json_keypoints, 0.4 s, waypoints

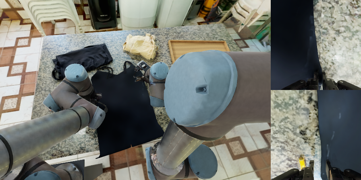R 488 -185 29, 42 1 -91, -1 100 0, 26. L 376 153 19, 1 0 -100, -1 100 0, 9. Camera 51 4 777, 44 -13 -89, -16 -98 7
{"right": {"points": [436.8, -185.5, 137.7, 487.9, -207.7, 28.9, 487.2, -161.8, 28.9]}, "left": {"points": [375.0, 152.9, 139.5, 375.5, 167.4, 19.5, 375.7, 138.3, 19.5]}}

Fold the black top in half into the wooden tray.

{"right": {"points": [437.6, -185.3, 131.2, 488.4, -207.2, 22.3, 487.7, -161.7, 22.4]}, "left": {"points": [374.7, 153.3, 139.4, 375.4, 163.1, 19.4, 375.5, 143.1, 19.4]}}
